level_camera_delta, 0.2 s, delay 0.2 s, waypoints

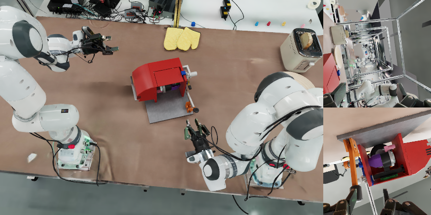R 172 961 395, -25 7 96, -95 -23 -23, 45. L -232 763 745, 97 -22 -5, -22 -97 -13, 85. Camera 1110, 1 90 44, 100 -1 0

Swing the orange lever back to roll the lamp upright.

R530488511507501481501 L500500500499501501501
